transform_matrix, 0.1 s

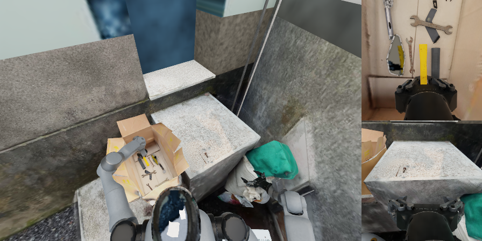R 296 -464 345, 75 29 -59, 37 -93 1, 102. L 631 311 62, 12 7 -99, -51 86 0, 20. Camera -75 -17 1319, 67 -3 -74, -7 -100 -2
right matrix: 0.550 0.366 0.750 0.296 0.222 -0.930 0.292 -0.464 0.805 0.006 -0.593 0.345; gripper: 0.102
left matrix: -0.854 -0.508 0.116 0.631 -0.503 0.861 0.074 0.311 -0.138 0.005 -0.990 0.062; gripper: 0.020

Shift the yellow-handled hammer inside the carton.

left matrix: -0.846 -0.516 0.134 0.661 -0.510 0.857 0.077 0.321 -0.155 -0.003 -0.988 0.041; gripper: 0.000
